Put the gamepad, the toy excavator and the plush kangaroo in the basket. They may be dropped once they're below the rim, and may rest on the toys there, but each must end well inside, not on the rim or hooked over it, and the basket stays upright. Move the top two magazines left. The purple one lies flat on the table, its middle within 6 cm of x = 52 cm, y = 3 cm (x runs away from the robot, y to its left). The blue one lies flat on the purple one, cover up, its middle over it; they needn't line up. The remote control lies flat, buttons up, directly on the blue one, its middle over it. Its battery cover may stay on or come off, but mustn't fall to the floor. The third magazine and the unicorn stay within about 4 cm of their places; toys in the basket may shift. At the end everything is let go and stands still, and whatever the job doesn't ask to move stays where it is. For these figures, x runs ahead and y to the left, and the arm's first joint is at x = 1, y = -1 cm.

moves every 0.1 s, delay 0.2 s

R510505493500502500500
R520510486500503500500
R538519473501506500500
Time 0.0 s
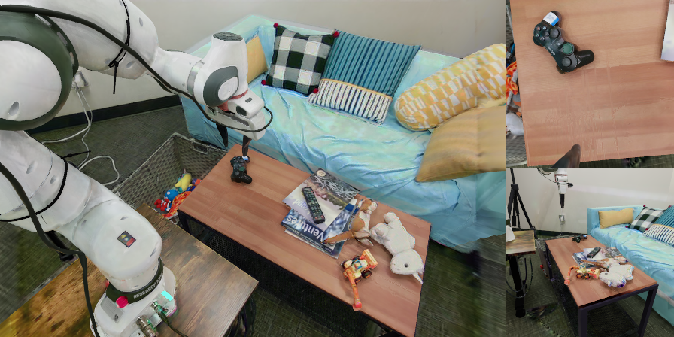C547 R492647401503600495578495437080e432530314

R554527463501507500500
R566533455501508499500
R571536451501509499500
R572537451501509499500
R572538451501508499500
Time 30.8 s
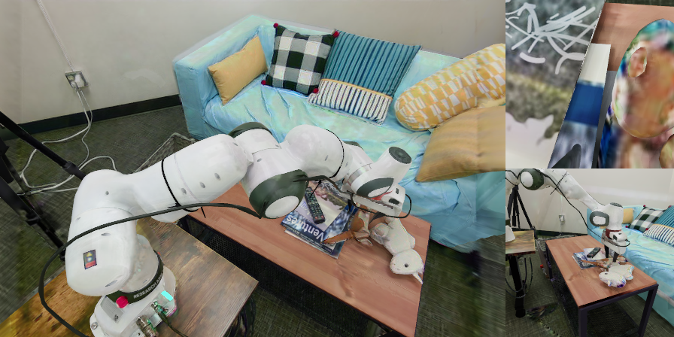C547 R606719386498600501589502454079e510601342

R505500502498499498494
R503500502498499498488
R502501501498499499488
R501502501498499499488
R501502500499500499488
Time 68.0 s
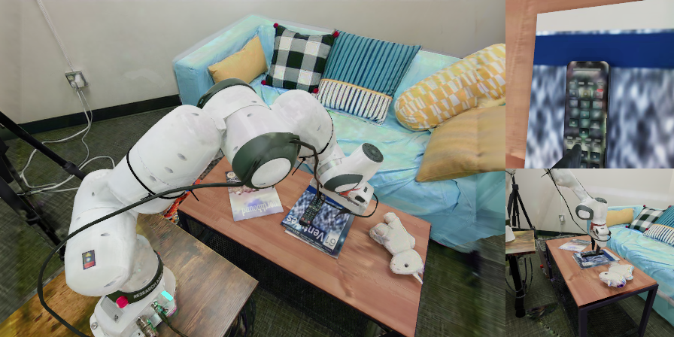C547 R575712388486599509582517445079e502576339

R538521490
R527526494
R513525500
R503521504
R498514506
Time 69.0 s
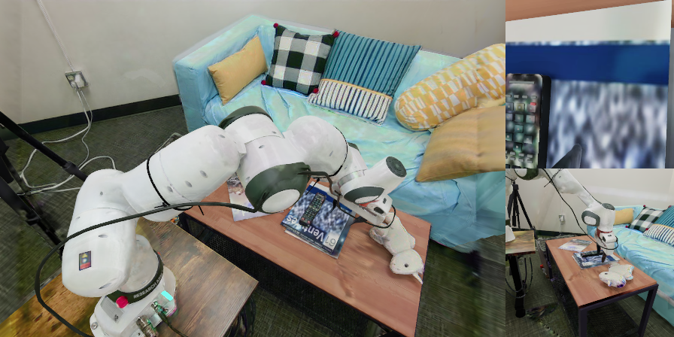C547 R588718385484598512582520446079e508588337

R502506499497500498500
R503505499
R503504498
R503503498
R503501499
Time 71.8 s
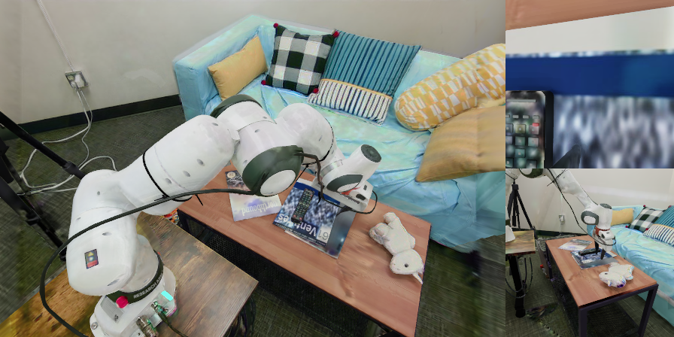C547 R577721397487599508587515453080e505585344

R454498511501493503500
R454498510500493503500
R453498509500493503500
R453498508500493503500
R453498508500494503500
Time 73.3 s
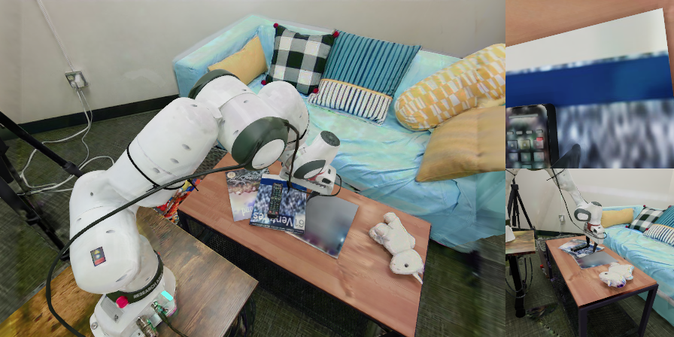C547 R549721411486599506594515468080e497575350

R453496501
R456493501
R457493500
R460493499
R461493498
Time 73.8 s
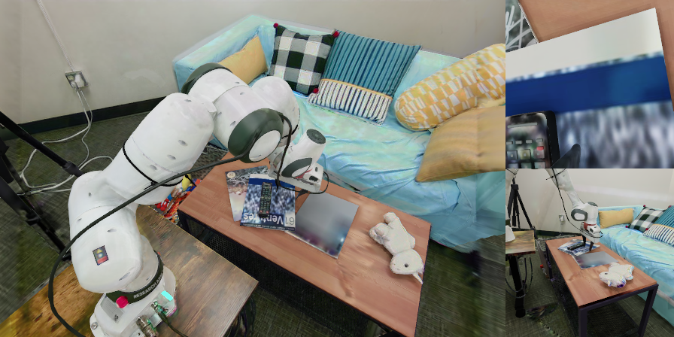C547 R538722414485599505594516470080e494573352

R463493497
R465493497
R467493496500502502500
R468493496
R470493496
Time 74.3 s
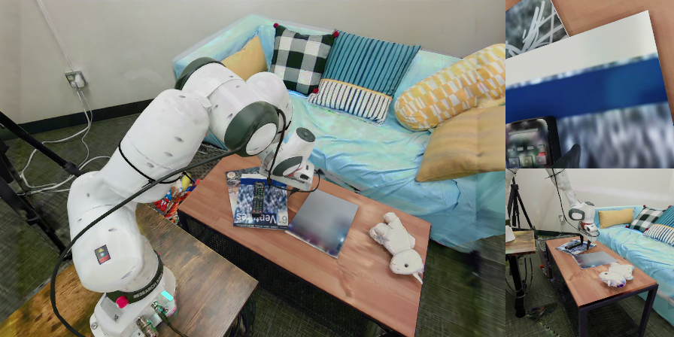C547 R531722416485599505594516471080e492571353

R471493496
R474493495
R475493495
R478493495500502502500
R479493495500502502500
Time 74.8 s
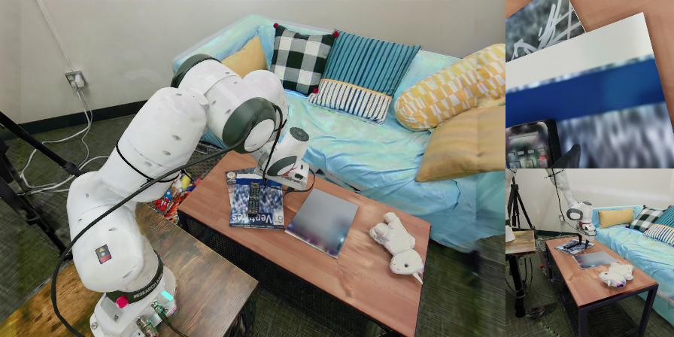C547 R527722416486599506594515470080e491570354

R481493494500502503500
R481493494500501503500
R482493494500501503500
R482493494500501503500
R484493495
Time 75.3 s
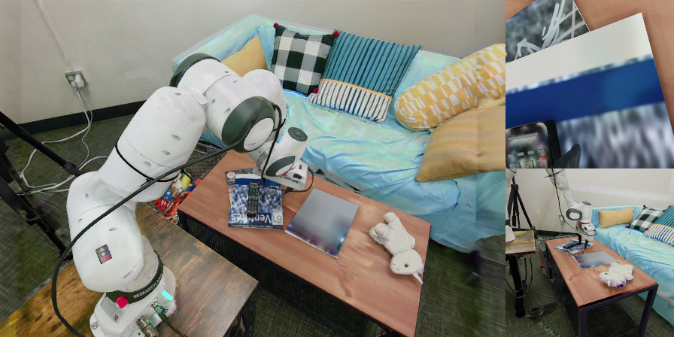C547 R526722416486599506594515470080e490570354

R489494495
R495496497
R499498498
R502499499
R503500500
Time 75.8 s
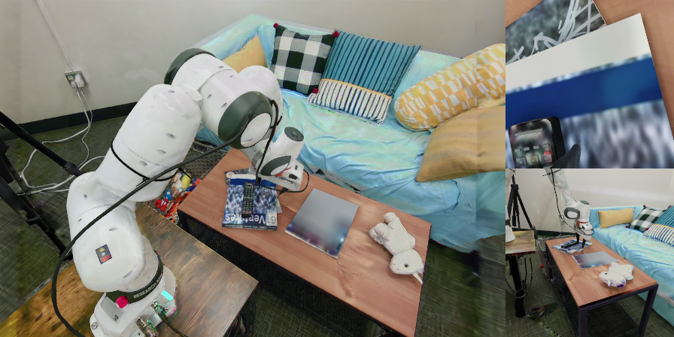C547 R521720415484598506593517468080e489567353

R504501501
R504501501
R504501501
R504501501
R503501501
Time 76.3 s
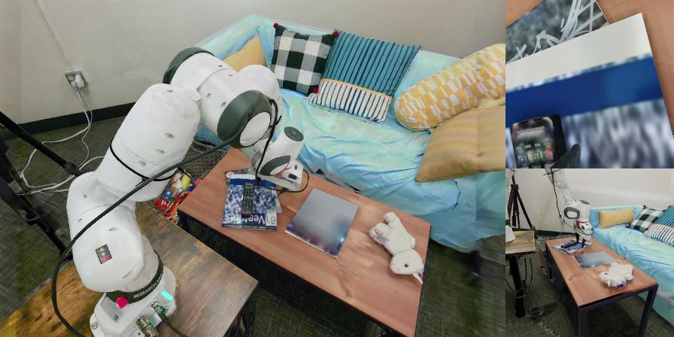C547 R520720415483598506593517469080e489566353

R503501502
R502501502
R502501502
R501501502
R501502502
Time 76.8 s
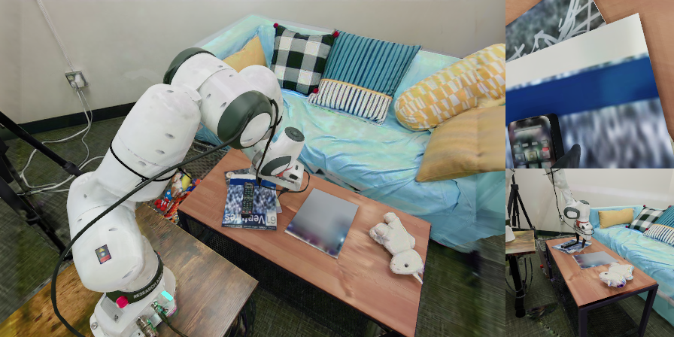C547 R521720415484598506593517469080e489566353

R500502501
R500502501
R500503500
R500502500
hold
hold
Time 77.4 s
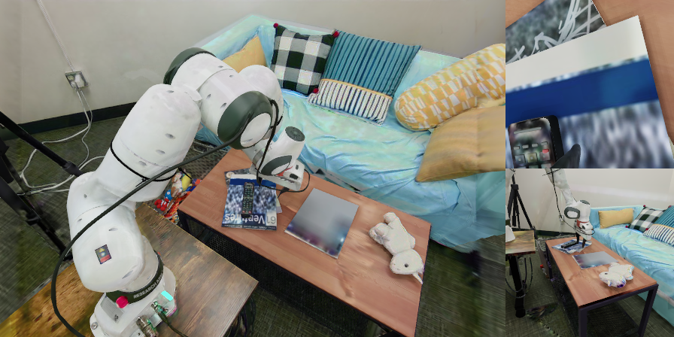C547 R521720415483598506593518469080e489567353

hold
R505488498
R508476496499500499500
R506453493498500496500
R502432491497500493500
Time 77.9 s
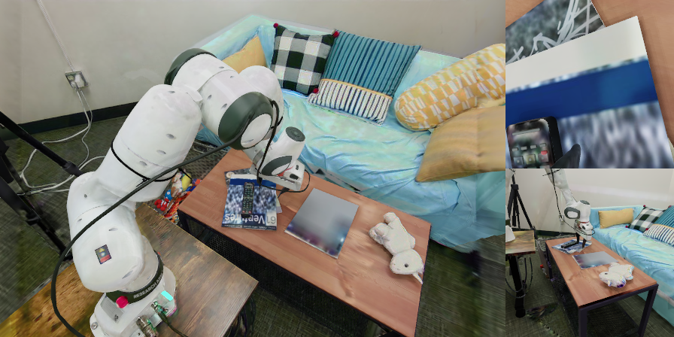C547 R522720415483598506593518469080e488566353

R496416487496500491500
R490408482495501489500
R486411479494501489500
R485417477494502489500
R487434477494502490500
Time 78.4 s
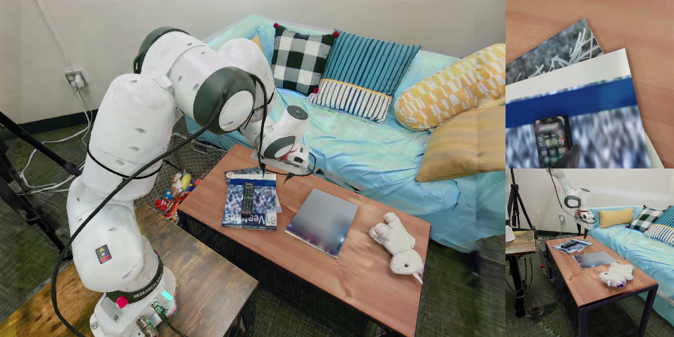C547 R525698416489599506595512470080e479554348

R490449478495502491500
R492469481496502494500
R494484484496503496500
R496493486497503497500
R497497489497503497500
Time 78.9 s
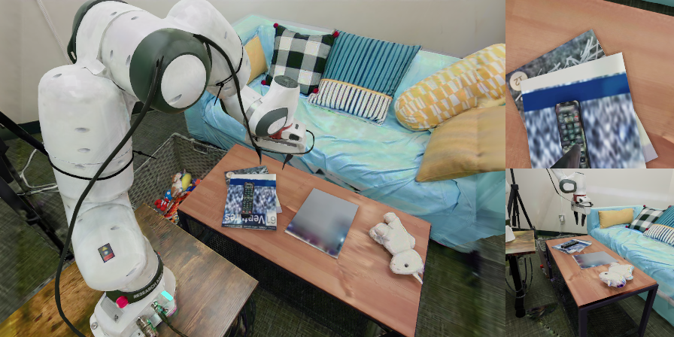C547 R522677413497600503595503470080e464541341

R497498490497502497500
R498497492497502497500
R497496494498502497500
R498495496
R499496497
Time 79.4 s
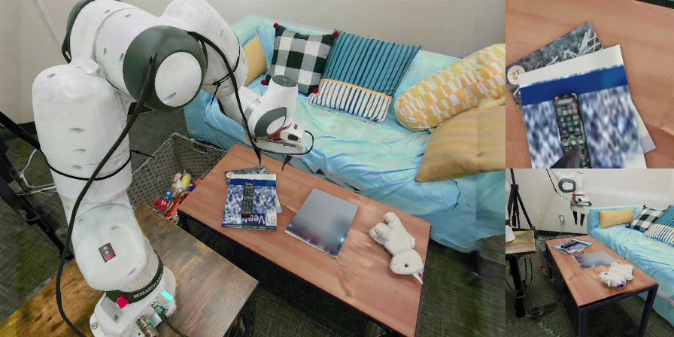C547 R522677411498600500595502469080e463540340

R500498499
hold
R502502501
R502502502
R502502502
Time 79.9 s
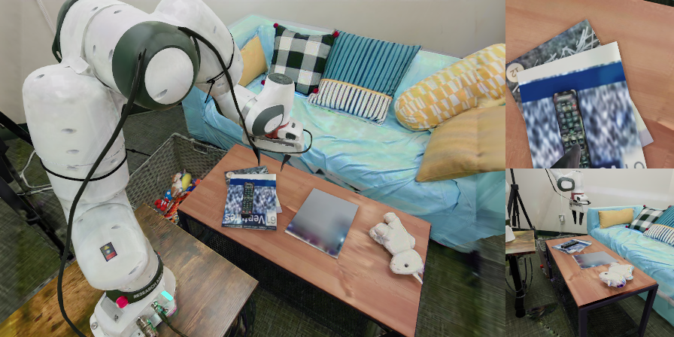C547 R521676410500600499595500468080e461539339

R501502502
R501502502
R501502502
R501502502
R501503501
R501502501
R500502501
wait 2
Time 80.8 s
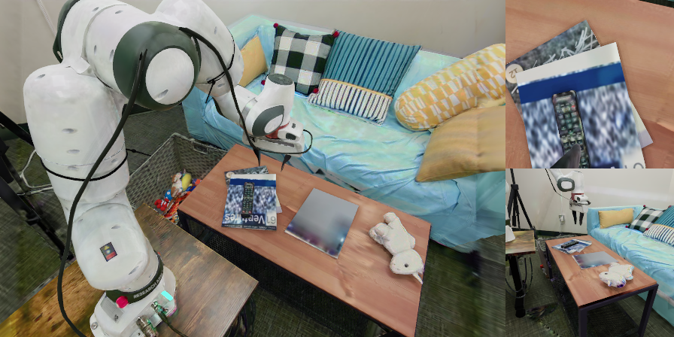C547 R521676410500600500595500468080e461539339

hold
hold
hold
hold
hold
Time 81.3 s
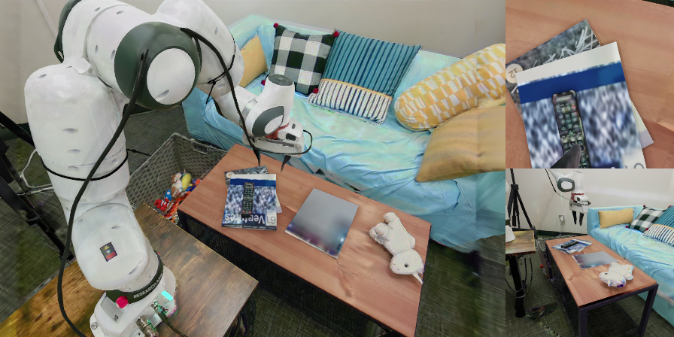C547 R521676410500600500595500468080e461539339

hold
hold
hold
hold
hold
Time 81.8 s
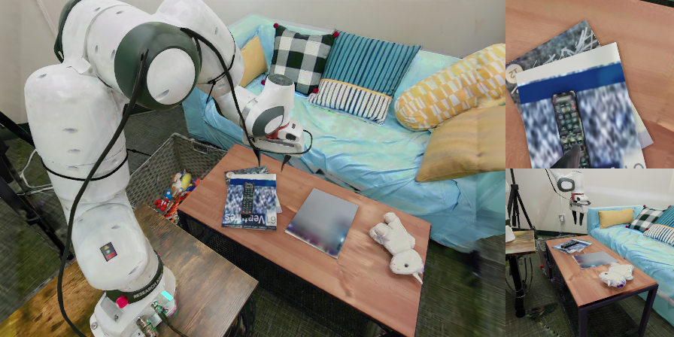C547 R521676410500600500595500468080e461539339

hold
hold
hold
hold
hold
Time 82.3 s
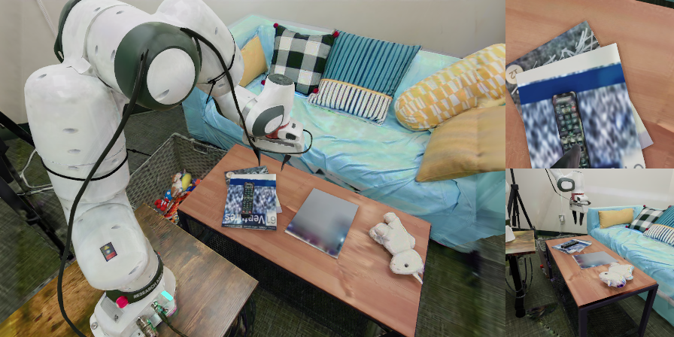C547 R521676410500600500595500468080e461539339

done
